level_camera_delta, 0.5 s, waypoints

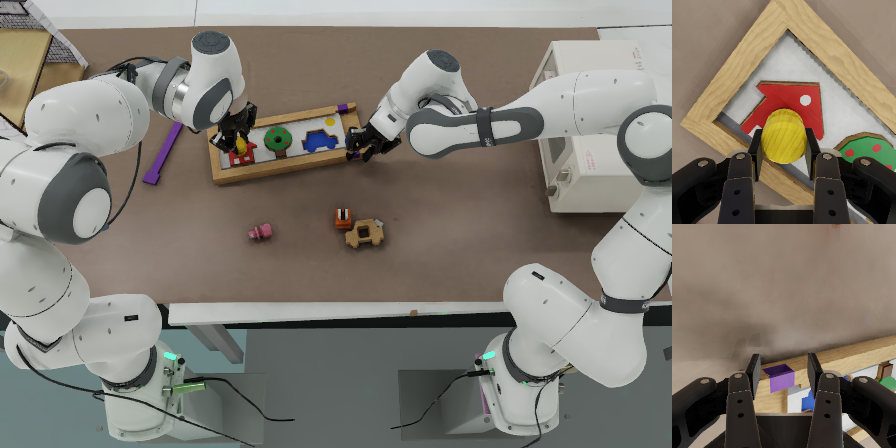R 49 1161 712, -46 88 -10, -87 -47 -18, 45. L -235 1138 730, -1 100 0, 60 1 80, 36. Camera 1200, 0 91 42, 100 0 0

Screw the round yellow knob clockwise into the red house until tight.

R500500500500500500501 L498512502501602499464
